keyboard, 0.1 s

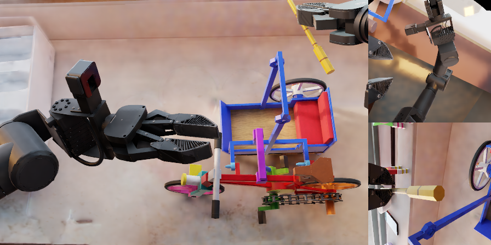R 172 613 412, -38 70 61, -92 -19 -35, 7. L 1 555 164, 93 -30 -20, -32 -43 -84, 33. Camera 909, -6 94 33, 100 6 0

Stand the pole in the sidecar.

R> a17 r17 s9 x7 L> d1 f6 w4 k8 q3 j1
